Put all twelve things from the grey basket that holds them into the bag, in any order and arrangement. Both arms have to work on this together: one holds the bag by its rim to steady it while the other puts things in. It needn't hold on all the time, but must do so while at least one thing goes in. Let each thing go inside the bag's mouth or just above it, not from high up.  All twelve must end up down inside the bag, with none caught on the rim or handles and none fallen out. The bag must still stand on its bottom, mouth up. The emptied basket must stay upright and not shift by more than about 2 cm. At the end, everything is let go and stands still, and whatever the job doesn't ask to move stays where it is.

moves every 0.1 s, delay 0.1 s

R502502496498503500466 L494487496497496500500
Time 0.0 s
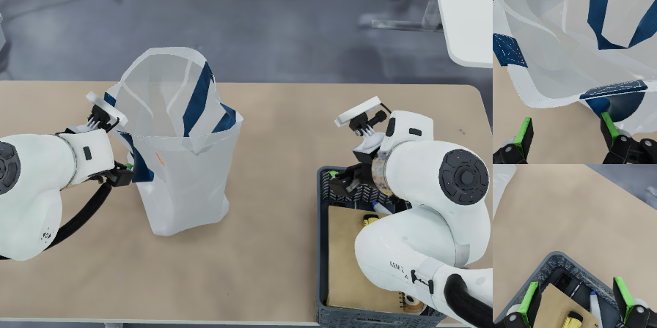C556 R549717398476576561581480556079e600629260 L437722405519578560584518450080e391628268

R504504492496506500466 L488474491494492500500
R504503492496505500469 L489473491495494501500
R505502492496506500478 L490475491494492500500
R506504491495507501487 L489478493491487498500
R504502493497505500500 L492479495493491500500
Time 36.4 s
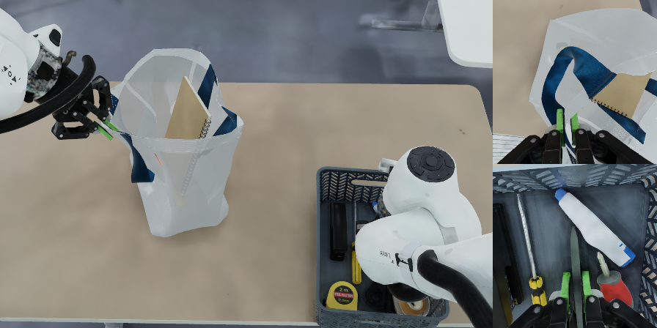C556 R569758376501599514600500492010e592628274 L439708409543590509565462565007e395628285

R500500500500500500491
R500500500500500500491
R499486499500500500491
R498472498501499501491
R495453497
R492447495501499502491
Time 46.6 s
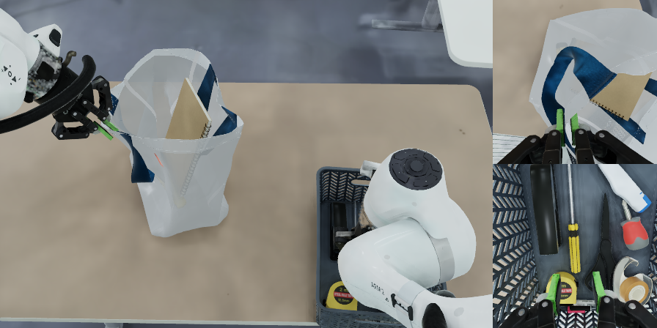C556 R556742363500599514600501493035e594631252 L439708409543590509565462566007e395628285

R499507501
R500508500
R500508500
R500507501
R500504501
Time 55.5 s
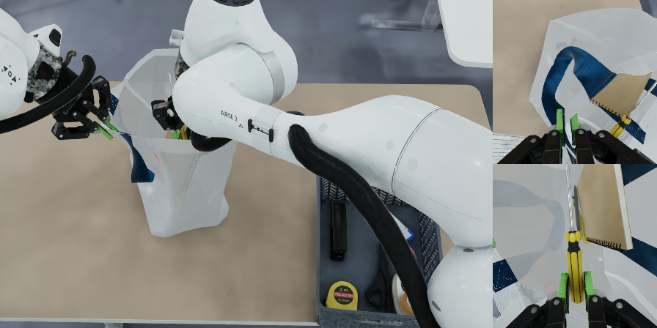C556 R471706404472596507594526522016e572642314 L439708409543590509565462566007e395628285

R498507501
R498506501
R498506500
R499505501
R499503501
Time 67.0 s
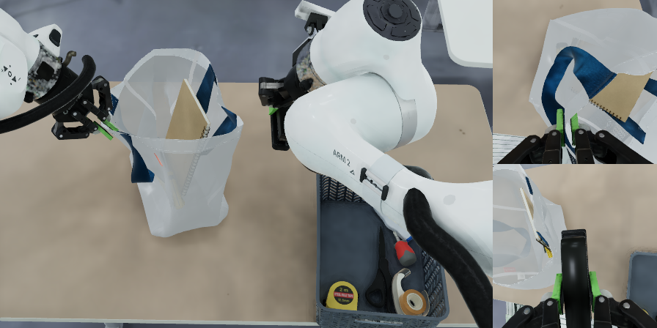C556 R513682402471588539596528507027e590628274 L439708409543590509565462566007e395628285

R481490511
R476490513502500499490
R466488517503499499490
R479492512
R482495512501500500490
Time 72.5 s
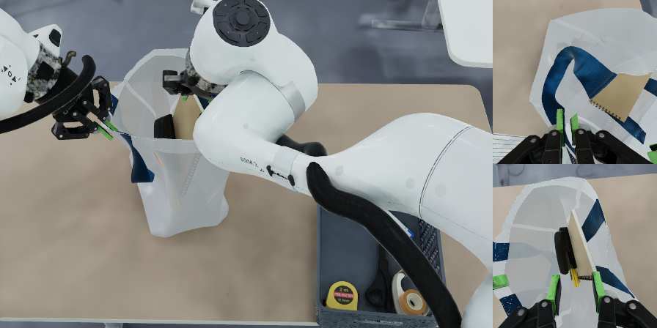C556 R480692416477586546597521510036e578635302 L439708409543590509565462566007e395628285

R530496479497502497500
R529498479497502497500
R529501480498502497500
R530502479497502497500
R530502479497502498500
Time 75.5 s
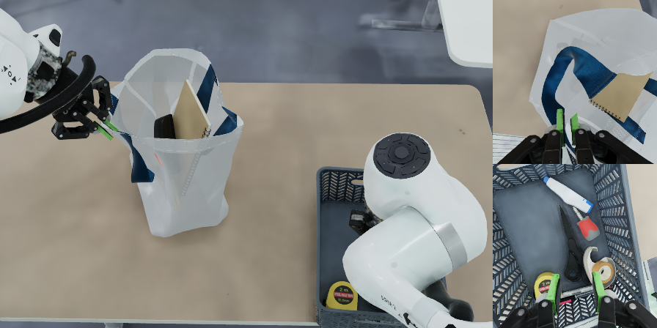C556 R566728362520596517595485471036e598633245 L439708409543590509565462565007e395628285

R506512495499501499500
R504514495
R505517495499501499500
R503513497
R502509498499501499500
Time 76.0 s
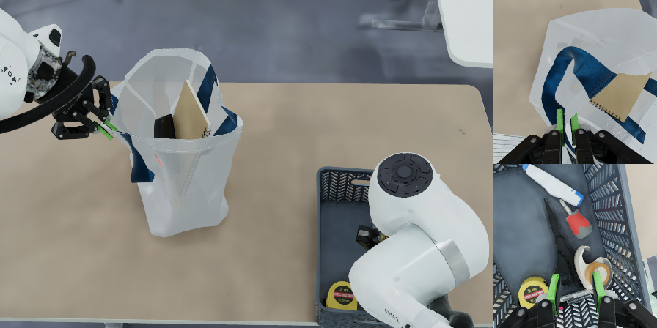C556 R569736358522596515594483469036e597633244 L439708409543590509565462565007e395628285

R501508498
R501508498
R501507498
R501507498499501500500
R501506498
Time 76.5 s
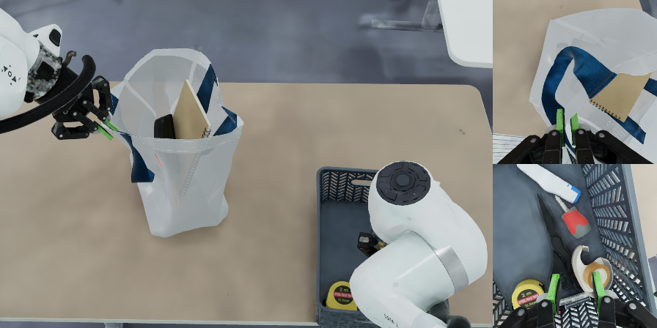C556 R571740357523596514593483468036e597633245 L439708409543590509565462565007e395628285

R500504500
hold
hold
hold
R500511500498500501487
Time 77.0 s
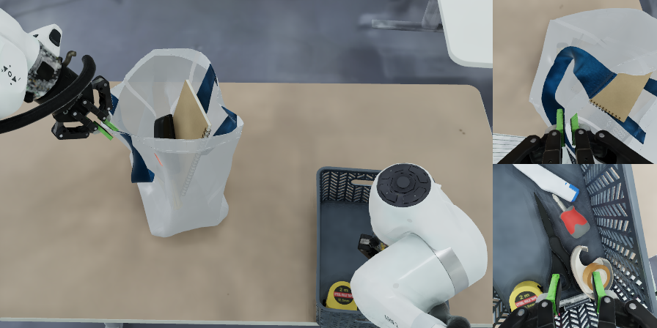C556 R571741357523596513593483467036e597633246 L439708409543590509565462565007e395628285

R501519500497500503487
R501522501496500504491
R500510501498499503500
R499506500
R499508498
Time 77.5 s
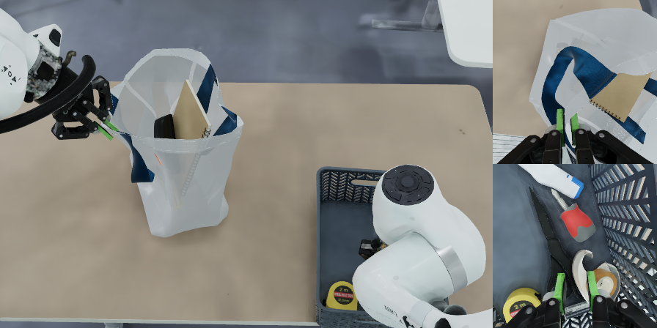C556 R571748357520598509593484468024e596631251 L439708409543590509565462566007e395628285

R500511497
R500509499
R500507499
R501507499
R501508499499500501500
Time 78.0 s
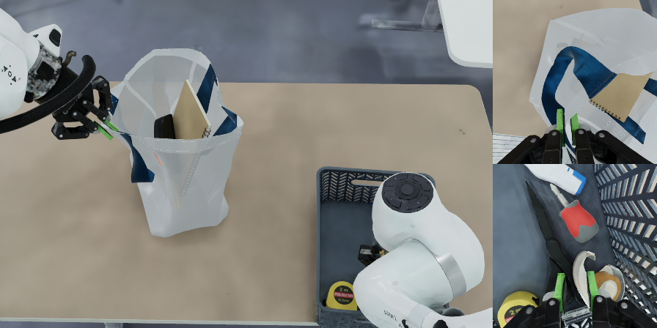C556 R572752356519598509594485468024e595631253 L439708409543590509565462566007e395628285

R501506500
R500504500
hold
hold
hold
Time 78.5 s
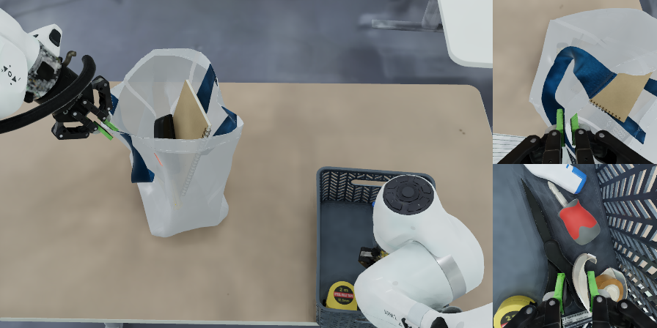C556 R572754356518598509594485468024e595630255 L439708409543590509565462566007e395628285

R499501500500500500476
R499503500500500500476
R500503500500500500479
R500502500500500500488
R500500500500500500494
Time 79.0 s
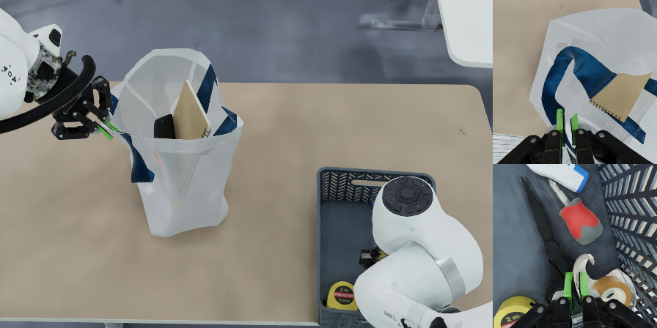C556 R572755356518598509594485468005e595630255 L439708409543590509565462566007e395628285

R500500500500500500495
R500500500500500500495
R498486504501500500495
R495472508
R491455511
R489449512499500501495
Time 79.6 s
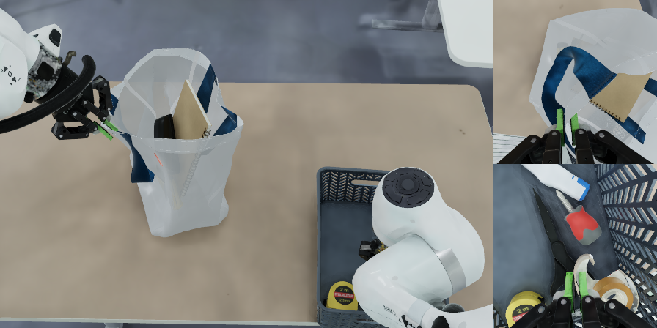C556 R570747359518598510594486468004e595631253 L439708409543590509565462566007e395628285

R487447515500500502495
R486447514500500503495
R482448513501500503495
R481449514
R479450515501500503495
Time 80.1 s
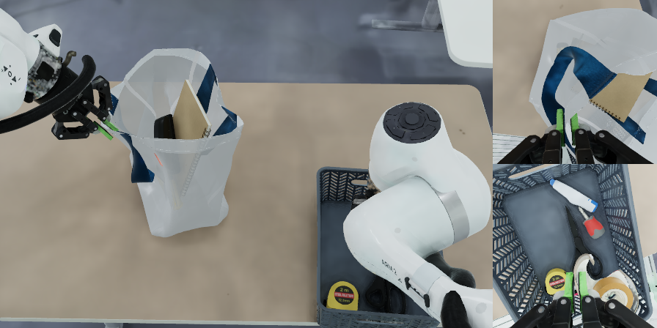C556 R562720366514598512594491468004e596631250 L439708409543590509565462566007e395628285

R477452516501500503495
R475452517501500504495
R473453516501500503495
R470454517501500504495
R469456516502500504495
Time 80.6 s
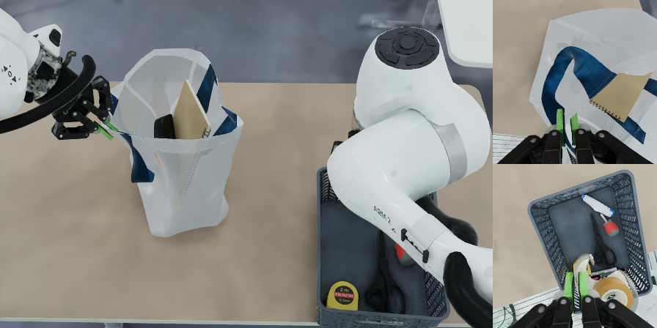C556 R549694375507598516595498468004e595630257 L439708409543590509565462566007e395628285

R468456516502500504495
R467457516502501504495
R464459517502501505495
R463461519502500505495
R461463519502500505495
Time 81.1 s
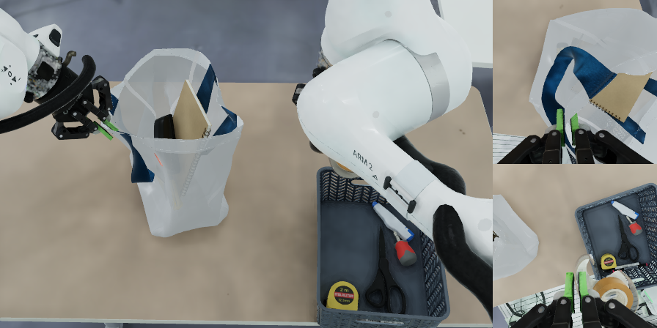C556 R531672384499598522595508468004e591628269 L439708409543590509565462566007e395628285

R460465520502500505495
R466473518502501504495
R471480516502501503495
R473484514502500502495
R482488509
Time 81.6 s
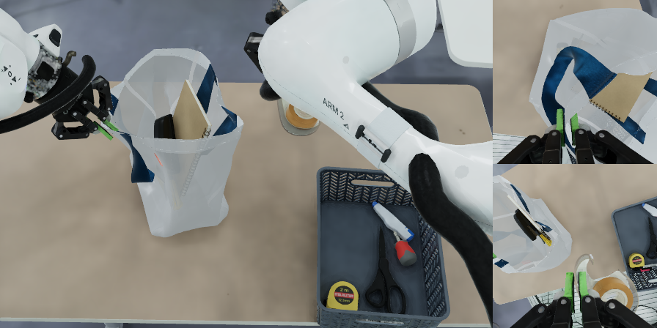C556 R512658393490596526593518469004e587629284 L439708409543590509565462566007e395628285

R481491510501501502495
R476491513502501503495
R467490517502500503495
R479494512
R481496512501501502495
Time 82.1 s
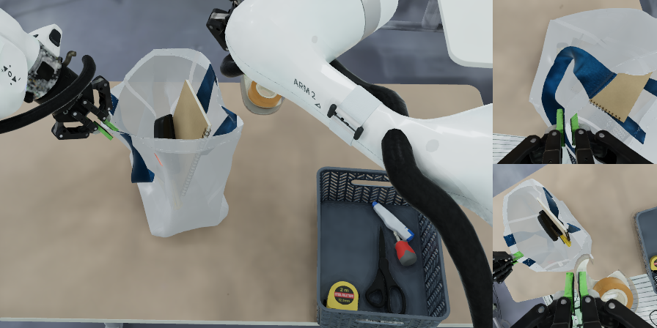C556 R499654399485595528592523470004e582632295 L439708409543590509565462566007e395628285

R476496512502501502495
R466498516503500503495
R478500513
R483505512501501502495
R478509511502501502495
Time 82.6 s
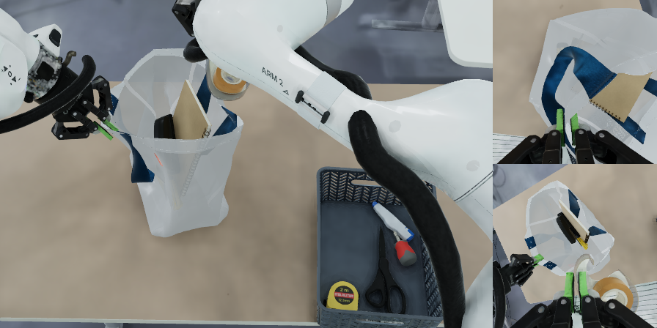C556 R487653405481593531591528470004e576637306 L439708409543590509565462566007e395628285

R468516515502500503495
R480511512
R489513509501501501495
R488519507502501501495
R481532509502501502495
